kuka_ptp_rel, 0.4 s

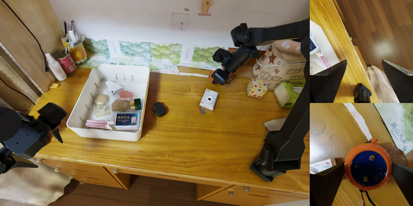R joints -40 110 74 -41 -12 -42, 379 -287 41, 17 24 -96, 82 -57 0, 78. L joints -49 58 56 -72 0 0, -80 229 164, -11 -24 -97, -91 42 0, 70. Camera -186 -62 566, 59 8 -81, 13 -99 0

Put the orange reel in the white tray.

R: PTP_REL {A1 1.88, A2 -3.12, A3 5.42, A4 -8.00, A5 0.37, A6 1.89}
R: GRIP(37.5)
L: GRIP(70.4)
